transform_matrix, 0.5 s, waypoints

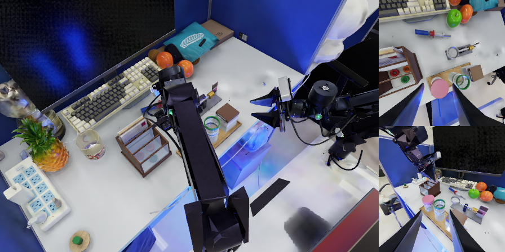R 250 -69 202, 69 72 -7, 72 -69 -1, 45. L 378 123 190, 42 -29 -86, -19 -96 22, 54. Camera 18 368 766, 44 -35 -83, -62 -78 0
right matrix: 0.053 0.721 0.691 0.250 0.043 -0.693 0.720 -0.069 0.998 -0.009 -0.068 0.202; gripper: 0.045
left matrix: 0.888 -0.192 0.417 0.378 -0.072 -0.955 -0.287 0.123 0.453 0.225 -0.863 0.190; gripper: 0.054

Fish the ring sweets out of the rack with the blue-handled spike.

right matrix: 0.053 0.721 0.691 0.250 0.042 -0.693 0.720 -0.069 0.998 -0.009 -0.067 0.202; gripper: 0.044
left matrix: 0.827 0.380 0.415 0.451 0.499 -0.836 -0.228 0.124 0.261 0.395 -0.881 0.189; gripper: 0.036
